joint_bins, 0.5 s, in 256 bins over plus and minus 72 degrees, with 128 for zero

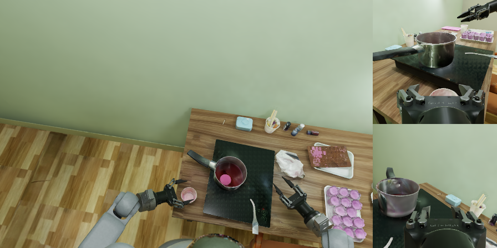R joints -114 53 62 117 25 1 -42, 372 -319 198, 80 51 -31, 58 -79 20, 46. L joints 95 -49 -23 -117 -15 11 40, 326 51 107, 39 -82 -41, -91 -42 -1, 86. Camera 33 54 1288, 47 3 -88, 9 -100 1

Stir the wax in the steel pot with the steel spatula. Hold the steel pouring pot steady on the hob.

119 116 141 130 123 142 107 114 87 138 140 135 126 145 154 216
